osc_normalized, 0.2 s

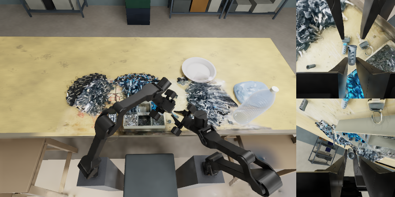R 273 -133 112, 69 60 -40, -72 59 -36, 23. L 308 -101 100, -2 -50 -86, -72 61 -34, 11. Camera -121 38 908, 53 -3 -85, -2 -100 2

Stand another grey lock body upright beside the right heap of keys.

[0.042, 0.045, -0.031, 0.000, 0.000, 0.000, 0.46, 0.000, 0.000, 0.000, 0.000, 0.000, 0.000, 0.85]
